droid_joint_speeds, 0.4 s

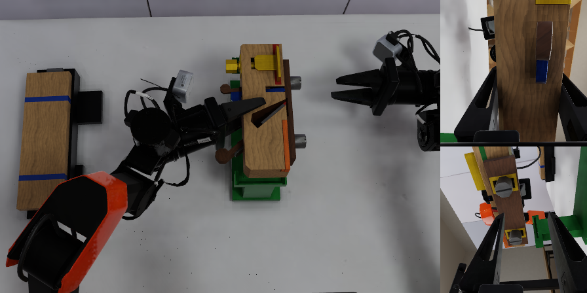R joints 0 135 -66 -88 89 115, 429 -155 123, 1 100 0, -17 0 -98, 40. L joints -32 115 -49 -69 -37 -89, 377 -7 164, 37 -93 -3, 3 -2 100, 46. Camera 75 57 913, 30 0 -95, -2 -100 0

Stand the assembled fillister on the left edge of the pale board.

[0.00, 0.00, 0.00, 0.00, 0.00, 0.00, 0.57, 0.04, 0.11, 0.07, -0.27, -0.09, -0.03, 0.99]
